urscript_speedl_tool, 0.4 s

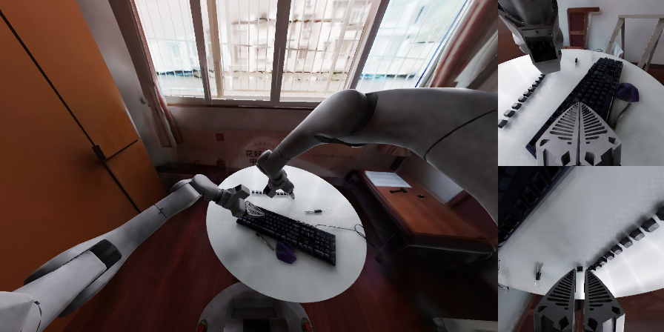R 240 595 561, 49 83 27, -49 0 87, 21. L 59 588 424, 77 63 8, 9 1 -100, 0. Base. Camera 633, 0 57 82, 100 0 0

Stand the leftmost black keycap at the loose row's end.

speedl(in_tool([-0.010, -0.004, 0.005, 0.01, -0.02, 0.01]), a=5) # right
rq_move(208) # right
speedl(in_tool([0.000, 0.001, 0.000, 0.00, 0.00, 0.00]), a=5) # left
rq_move(255) # left
set_base([0.000, 0.000, 0.000])
